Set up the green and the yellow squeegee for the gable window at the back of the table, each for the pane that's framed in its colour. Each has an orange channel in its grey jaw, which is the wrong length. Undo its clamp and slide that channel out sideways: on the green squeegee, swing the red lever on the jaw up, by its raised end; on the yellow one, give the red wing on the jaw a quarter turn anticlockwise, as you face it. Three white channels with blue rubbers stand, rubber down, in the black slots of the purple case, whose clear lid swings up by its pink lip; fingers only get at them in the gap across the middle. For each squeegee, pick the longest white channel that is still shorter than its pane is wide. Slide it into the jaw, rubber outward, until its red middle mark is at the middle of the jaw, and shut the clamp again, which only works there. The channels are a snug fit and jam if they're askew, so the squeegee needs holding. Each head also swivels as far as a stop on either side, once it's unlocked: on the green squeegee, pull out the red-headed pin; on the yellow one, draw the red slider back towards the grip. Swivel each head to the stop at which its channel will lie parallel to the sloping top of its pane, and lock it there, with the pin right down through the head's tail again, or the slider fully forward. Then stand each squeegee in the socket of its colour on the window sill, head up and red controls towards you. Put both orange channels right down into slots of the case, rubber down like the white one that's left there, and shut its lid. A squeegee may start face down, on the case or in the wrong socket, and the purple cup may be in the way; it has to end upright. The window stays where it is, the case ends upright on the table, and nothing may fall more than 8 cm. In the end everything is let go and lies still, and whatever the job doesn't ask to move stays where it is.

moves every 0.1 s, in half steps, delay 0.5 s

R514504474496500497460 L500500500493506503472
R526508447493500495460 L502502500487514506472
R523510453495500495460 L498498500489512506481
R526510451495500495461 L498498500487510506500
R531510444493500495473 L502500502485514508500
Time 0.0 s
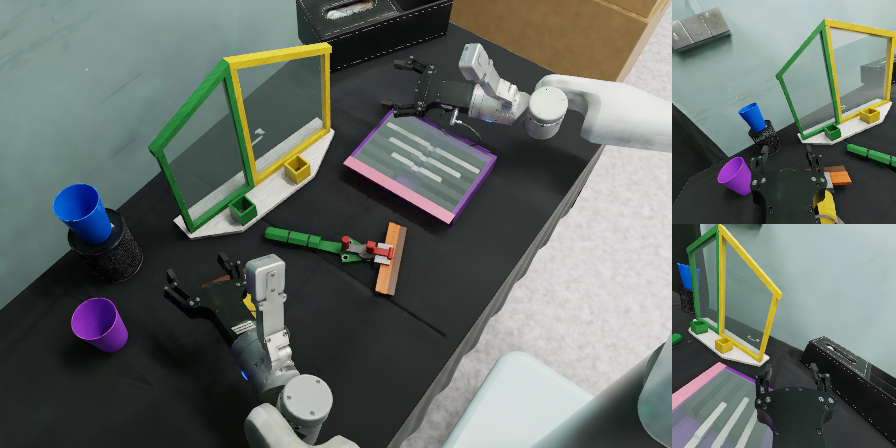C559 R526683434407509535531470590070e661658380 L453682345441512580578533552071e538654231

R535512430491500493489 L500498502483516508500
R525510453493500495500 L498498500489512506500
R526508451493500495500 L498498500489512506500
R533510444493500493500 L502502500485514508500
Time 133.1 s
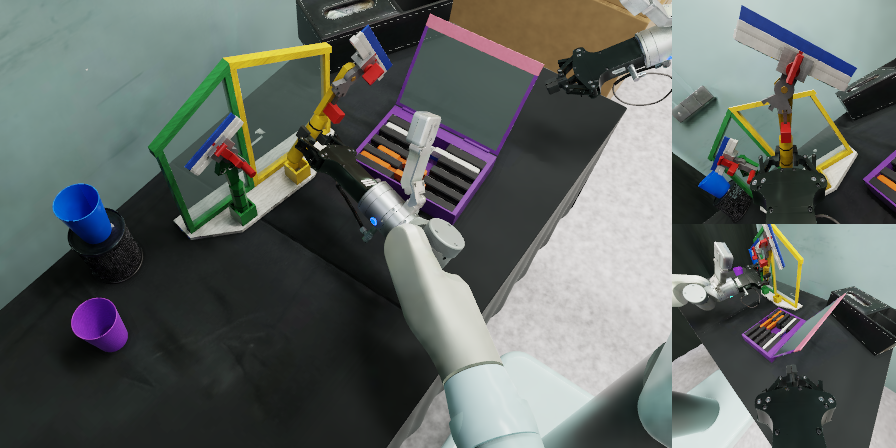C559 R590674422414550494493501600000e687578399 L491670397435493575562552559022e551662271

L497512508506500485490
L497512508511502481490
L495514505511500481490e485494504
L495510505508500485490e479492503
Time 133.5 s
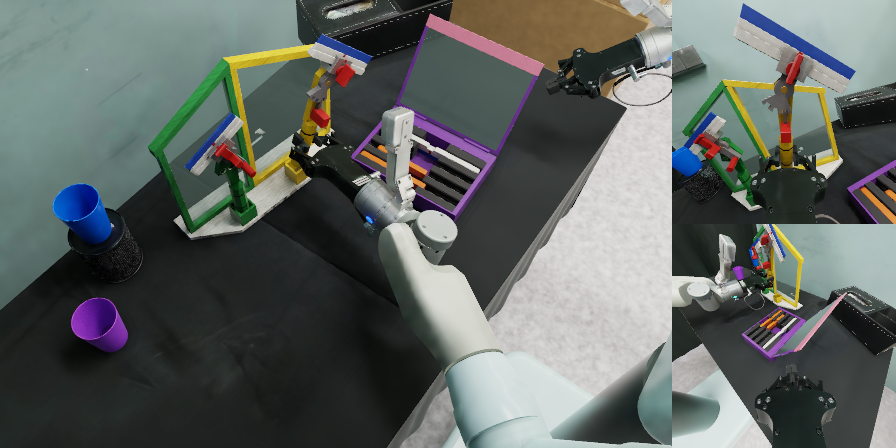C559 R590674422414550494493501600000e688579399 L489676399433501575572526564022e553662275

L497508508506502489490
L495510505506500487490
L495512505508500485490
L499504504505500491490e490496502
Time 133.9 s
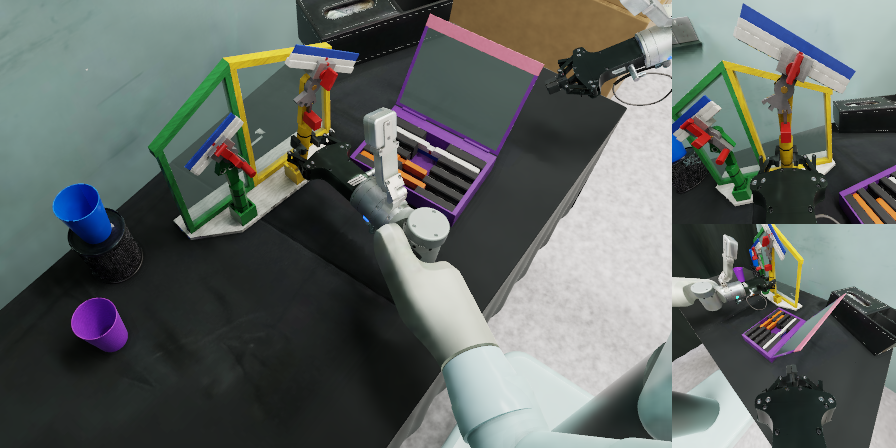C559 R590674422413550494493501600000e688579399 L488679400433506574574512566022e552661276

Le486496498
L502496502
hold
hold
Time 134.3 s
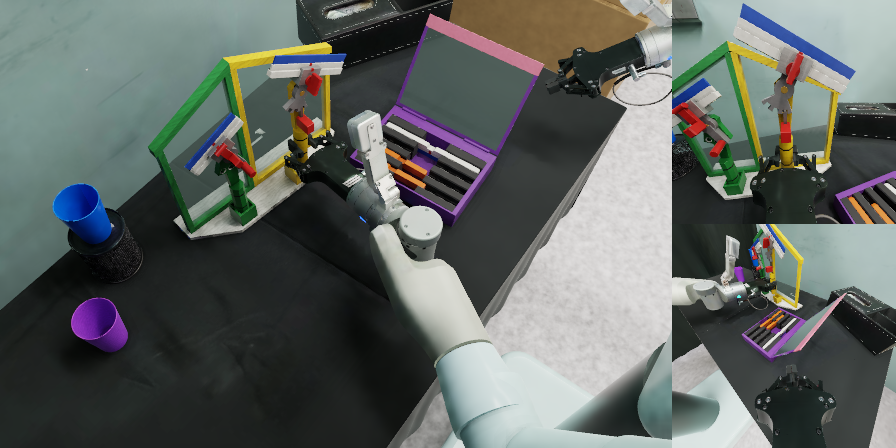C559 R590674422414550494493501600000e688579399 L487682402435509575576502565022e550660277

hold
hold
hold
hold
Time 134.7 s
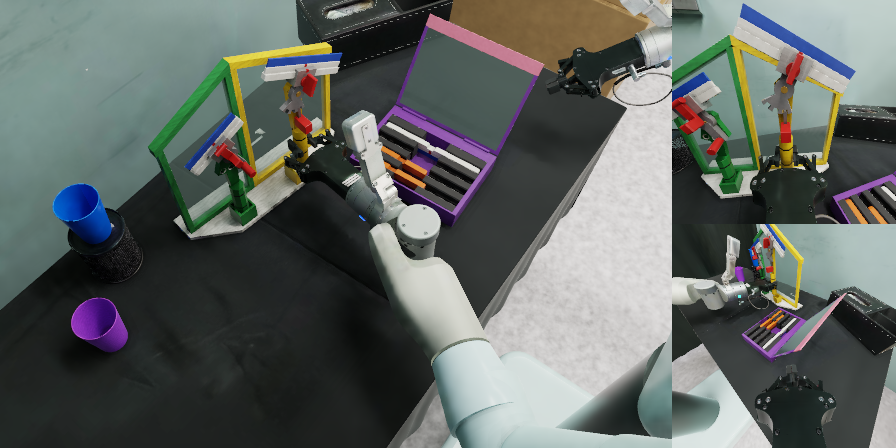C559 R590674422414550494493501600000e688580399 L487682402435509575575500566022e549660278

R486500510 L493504505
R473500520498498500500 L488510510502500502490
R468496524 L488510514
R470494524 L490510515502502502490e481484519
R480494513 L493510509e480486513
R485494506 L497512504
R485488490 L500516502
R479478479 L502516502
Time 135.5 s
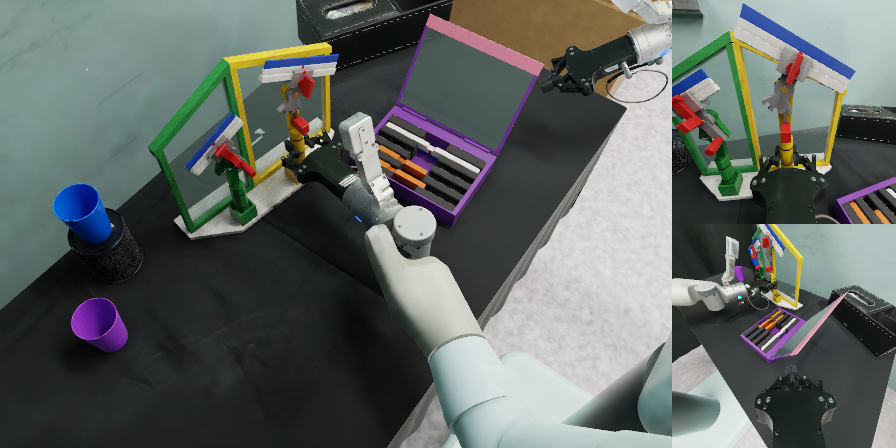C559 R586675425414550492492502600000e688583399 L485684403434508575575501566022e548659280

R469470461 L504520503
R461466450 L502526500
R463470450 L500524500e488490510
R463478450 L500520500e486488510
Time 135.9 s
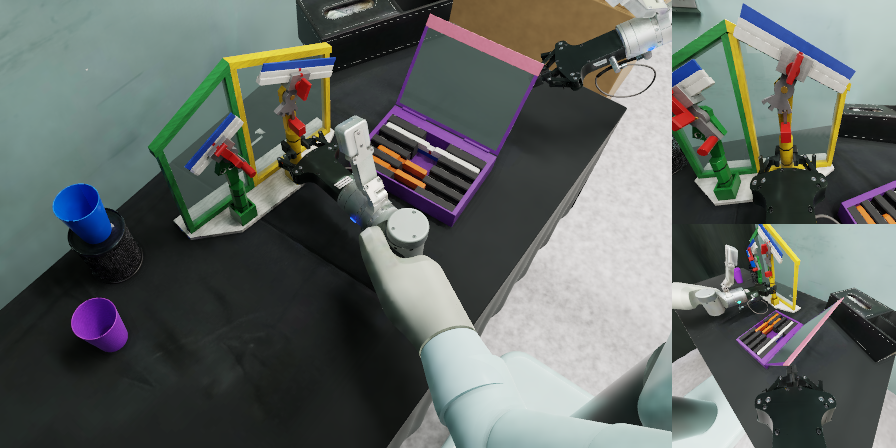C559 R583674425414550492492502600000e689585400 L484686404435507575576501565022e546657282

R458482445 L500518500
R455484437 L500520500
R453494434 L498514500
R453504434 L498506500
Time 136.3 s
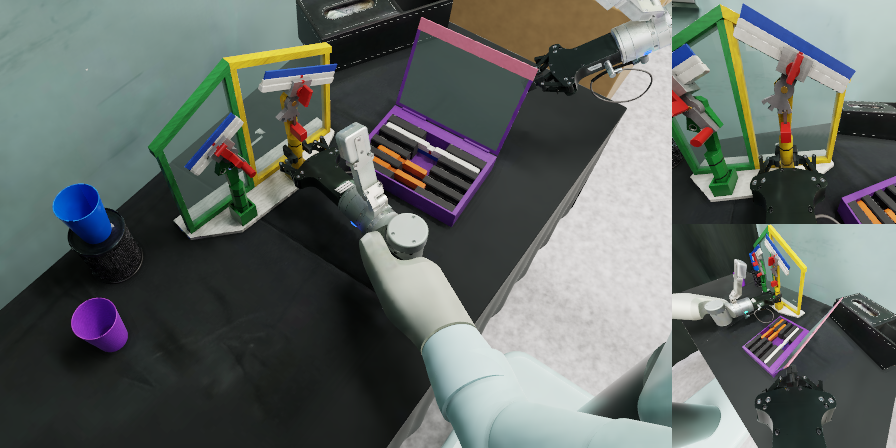C559 R577669417414550493493502600000e689583399 L484690404435507575576499566022e547656284

R455508435
R459518437
R461526439 Le488492502
R460532441 Le486492502
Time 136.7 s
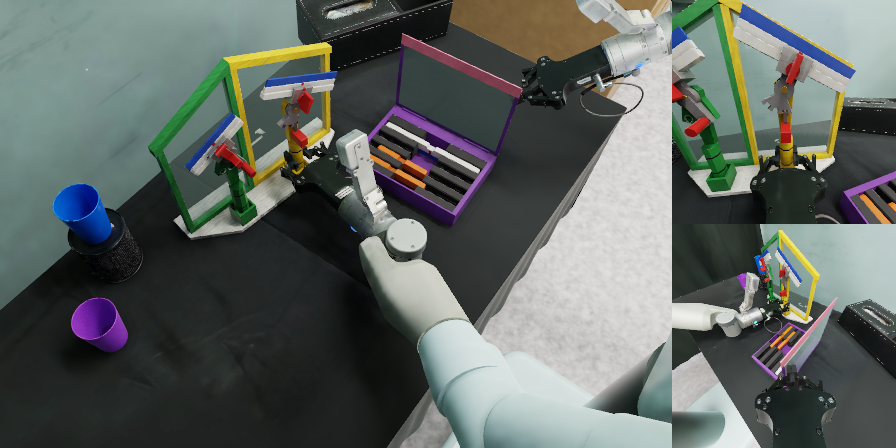C559 R569668407414551493493501600000e689587400 L484693405435507576576501565022e546655286

R464538446
R467546453
R470550459
R475556466
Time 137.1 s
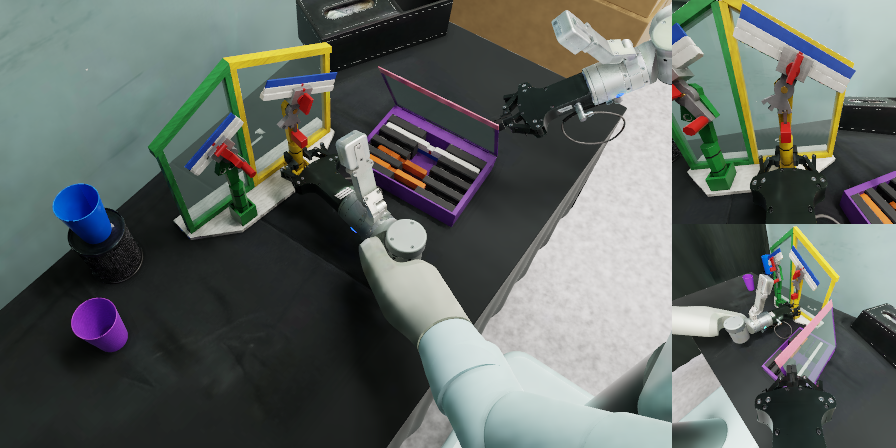C559 R561672395414551493492500600000e689602400 L484693405435507575576499566022e545655286

R480562471
R485564478
R488552484
R491542491 Le488492502
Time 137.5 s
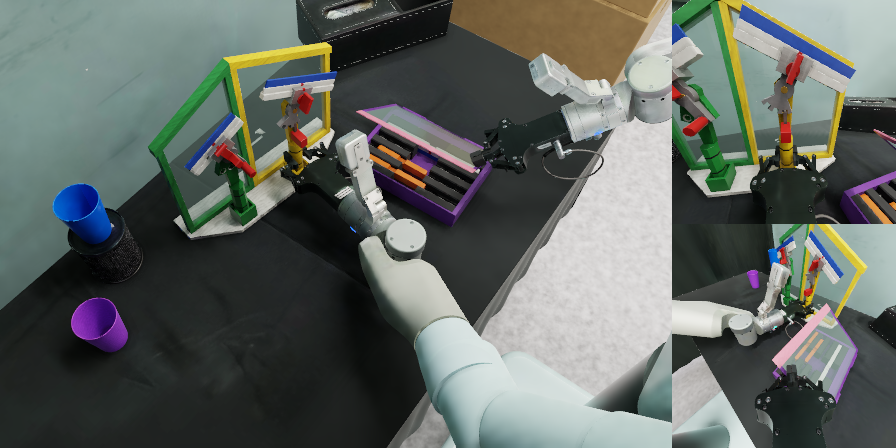C559 R554681386414550493492501600000e687620398 L484693405435507576576501565022e544654286

R495534495 Le488492502
R498528498
R498516500
R500506500
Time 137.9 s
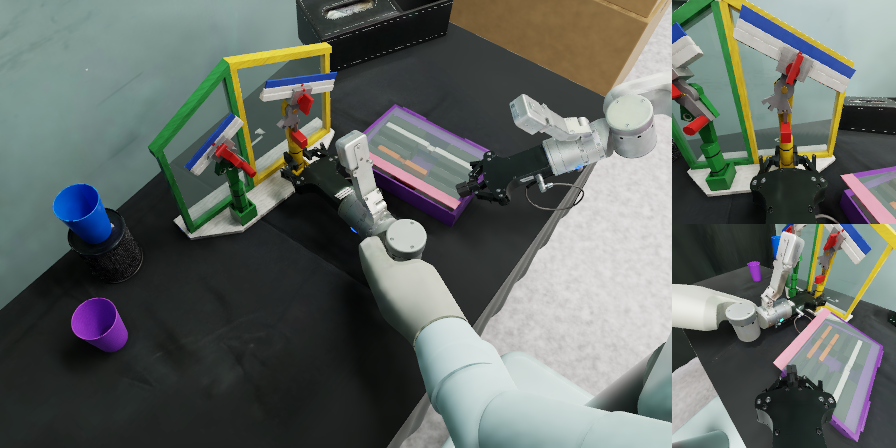C559 R551693381414550492492501600000e683631395 L484693405435507576576501565022e544654286

R509482495500500500540
R518468491500500500540
R518464491500500500532
R511482494500500498512
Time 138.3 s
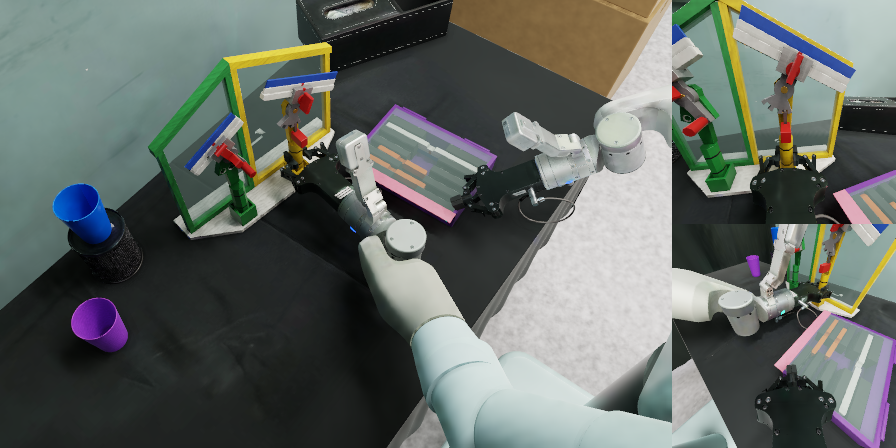C559 R550699380414550492492502600000e682635394 L484693405435507576576501565022e543653286

R511486496 Le490492502
R513484494 Le489492504
R513484494
R511488494
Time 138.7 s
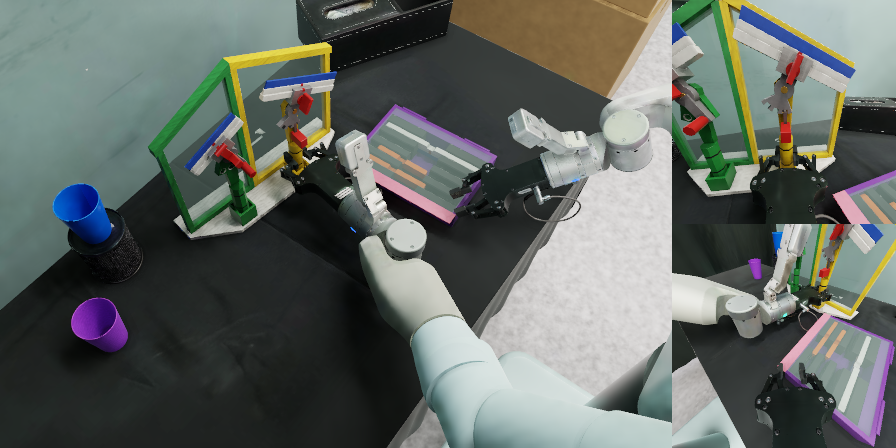C559 R552694378414550492492502600038e684632394 L484693405435507576576501565022e542653286

R511488496
R511488496
R511488496
R509490495
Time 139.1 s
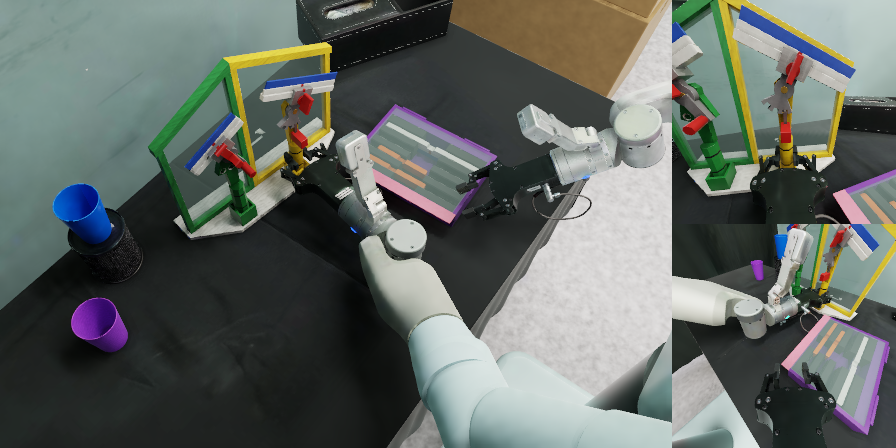C559 R555691377414551492492502600040e685629395 L484693405435507576576501565022e541652286

R504494499
hold
hold
hold
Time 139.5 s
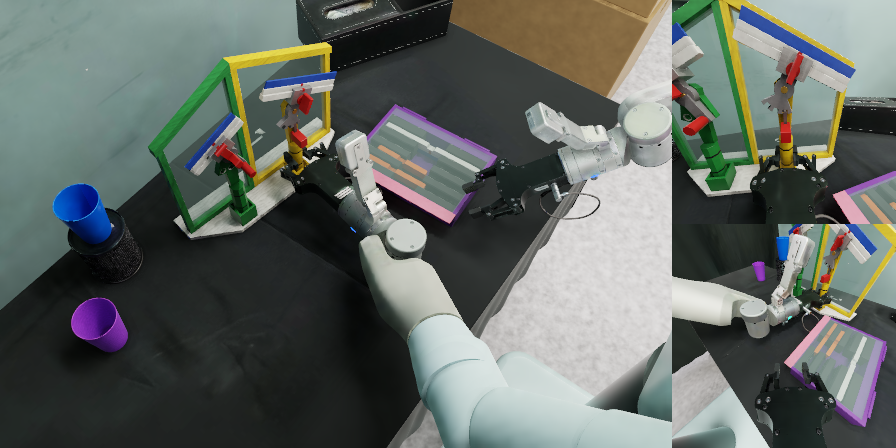C559 R556689376414551492492502600040e686626396 L484693405435507576576501565022e541652286

L500502500500500500520
L500502500500500500520
L500500500500500500517
L506498503
L504500503
hold
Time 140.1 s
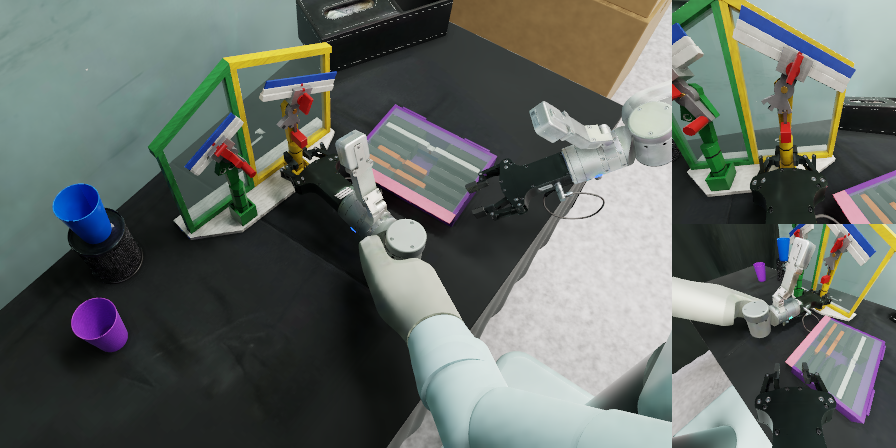C559 R557688375414551492492502600040e687625396 L484693405435507576576501565023e541652286

hold
L516498486
L526496474
L527504470
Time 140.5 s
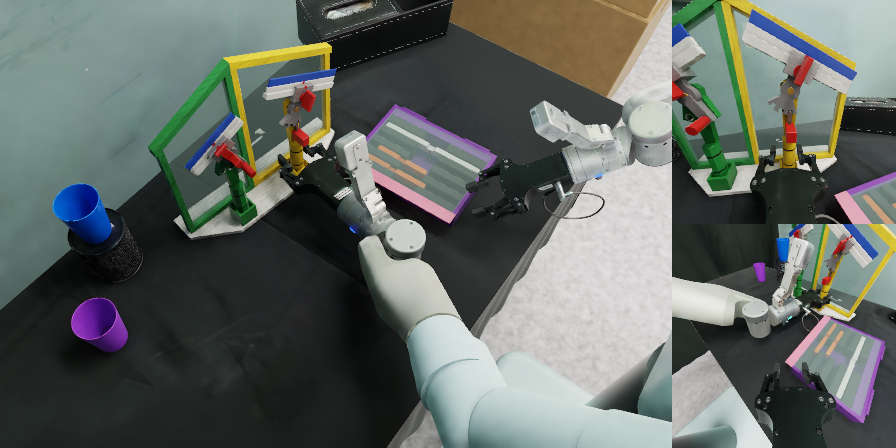C559 R557688376414550492492502600040e687625396 L484693404435507575576501565040e541652286

L517504482
L514502486
L515502484
L515504482
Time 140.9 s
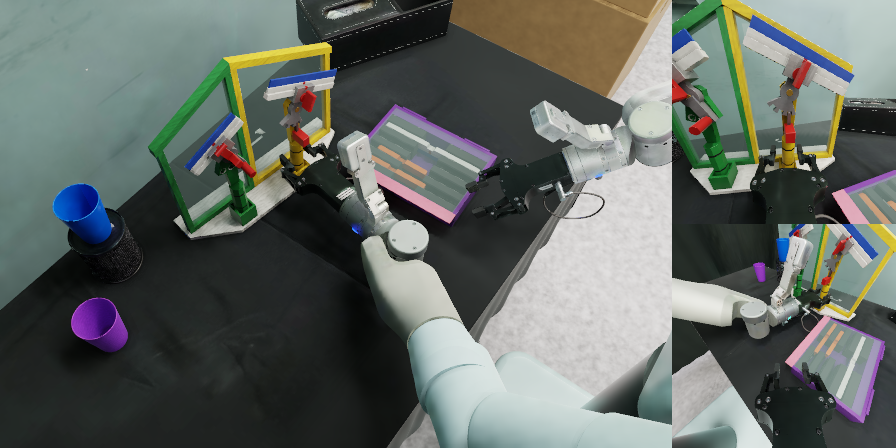C559 R557688376414550492492502600040e687625396 L486692402435506575576501565040e540653283

L512504486
L510502487
L510504487
L512504486
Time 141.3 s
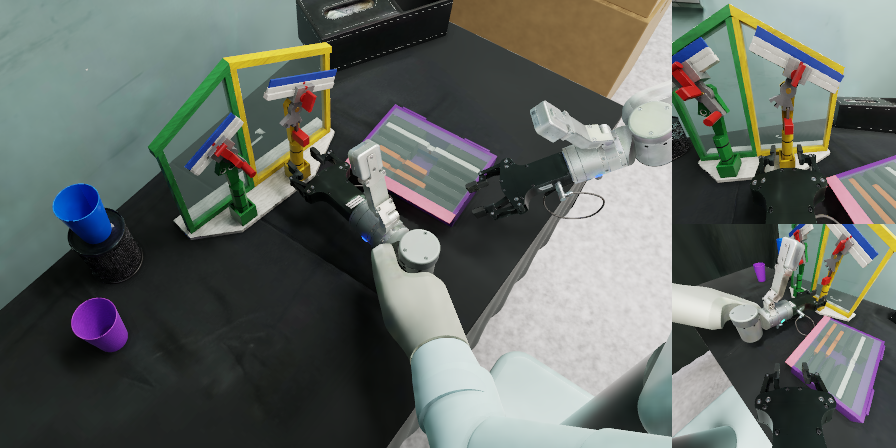C559 R557688376414550492492502600040e687625396 L489692399435506576576500565040e539655278

L510504489
L505504495e490496499
Le491494503
hold
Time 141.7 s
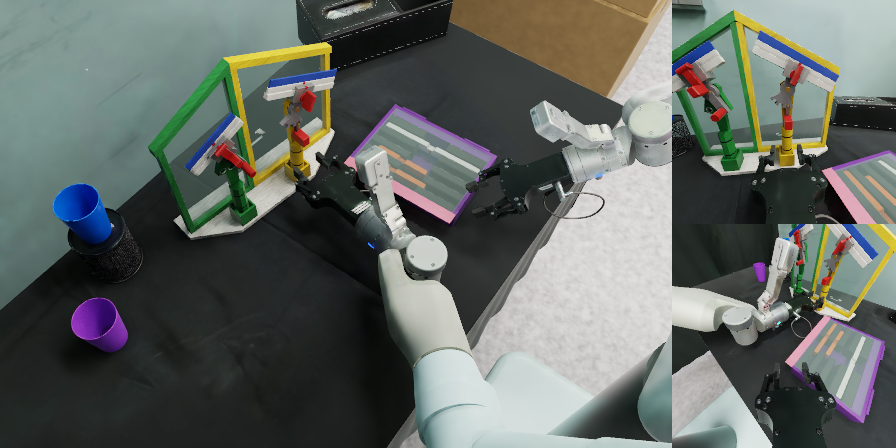C559 R557688376414550492492502600040e687625396 L491692396435506576576500565040e539656275

hold
hold
hold
hold
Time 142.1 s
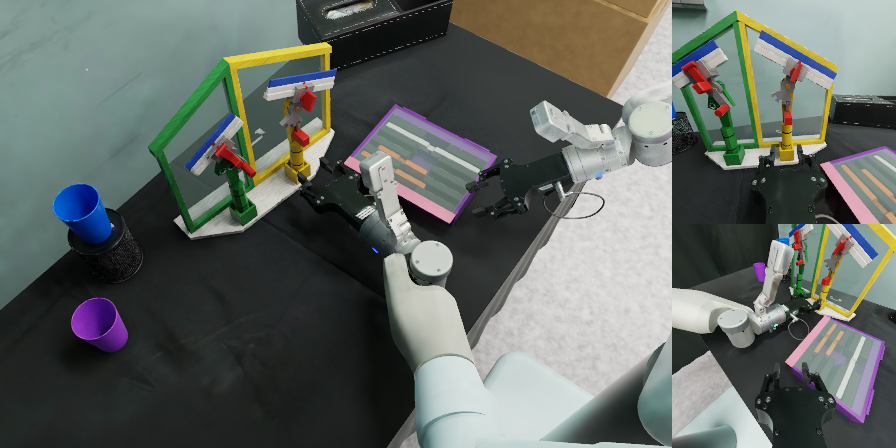C559 R557688376414550492492502600040e687625396 L493693395435507576576500565040e538656273

hold
hold
hold
hold
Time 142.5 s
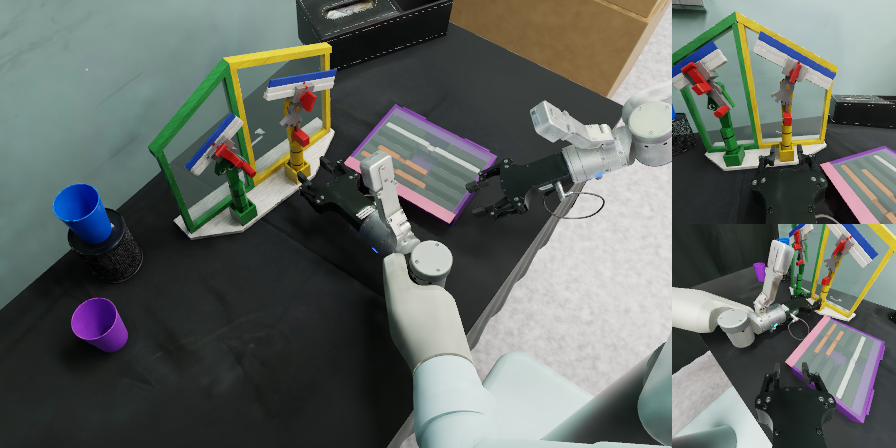C559 R557688376414550492492502600040e687625396 L492692395435507576576501565040e538656273

hold
hold
hold
hold
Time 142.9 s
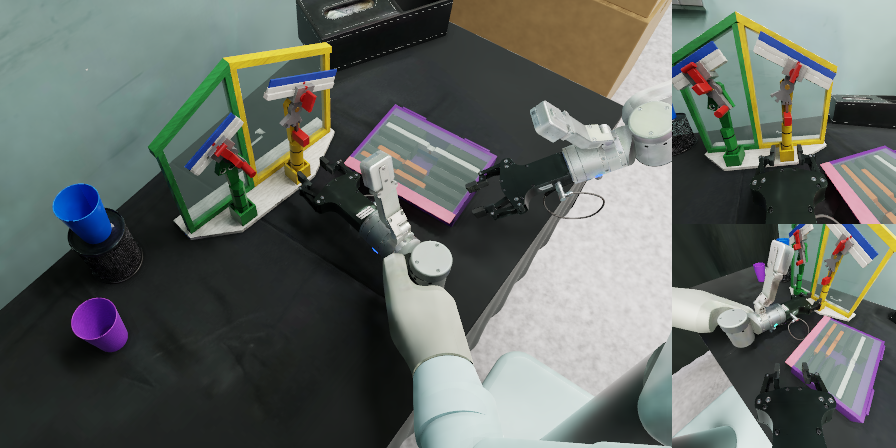C559 R557688376414550492492502600040e687625396 L492692395435507576576501565040e538656273

hold
hold
hold
hold
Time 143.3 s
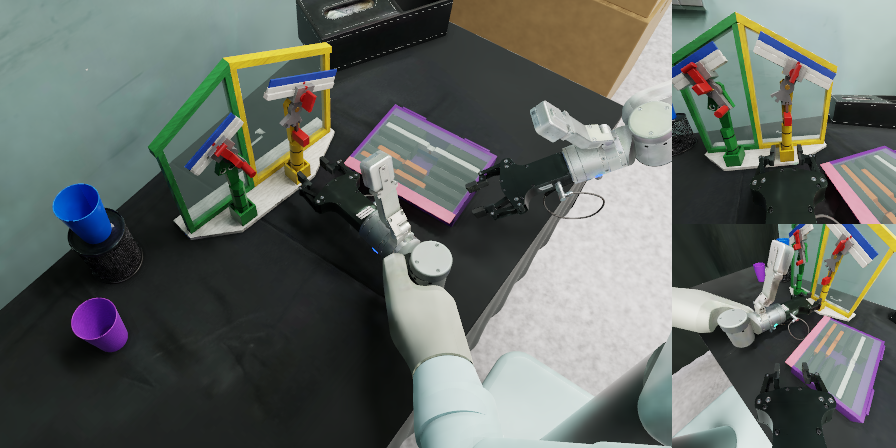C559 R557688376414550492492502600040e687625396 L492692395435507576576501565040e538656273

done
